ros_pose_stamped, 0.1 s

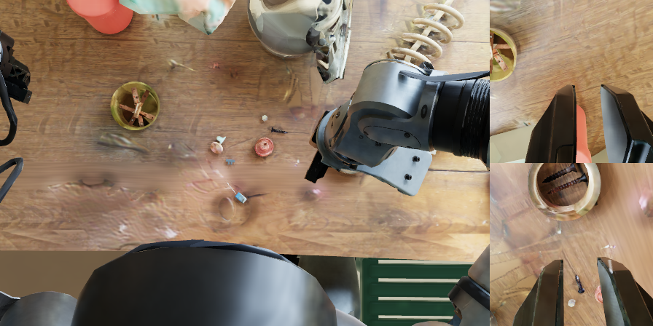R 192 -99 69, -2 0 -100, -91 41 2, 17. L 244 250 142, -1 0 -100, 31 95 0, 14. Camera 141 -4 705, 4 1 -100, 5 -100 -1
right_pose: {position: {x: 0.1916, y: -0.0993, z: 0.0694}, orientation: {x: 0.544, y: -0.839, z: -0.005, w: 0.007}}
right_gripper: {position: 0.0168}
left_pose: {position: {x: 0.2435, y: 0.2499, z: 0.1422}, orientation: {x: -0.158, y: -0.987, z: -0.001, w: 0.007}}
left_gripper: {position: 0.0137}

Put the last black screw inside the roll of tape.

right_pose: {position: {x: 0.1965, y: -0.0987, z: 0.0715}, orientation: {x: 0.559, y: -0.829, z: 0.001, w: -0.001}}
right_gripper: {position: 0.0173}
left_pose: {position: {x: 0.2434, y: 0.2500, z: 0.1422}, orientation: {x: -0.158, y: -0.987, z: -0.002, w: 0.007}}
left_gripper: {position: 0.0142}
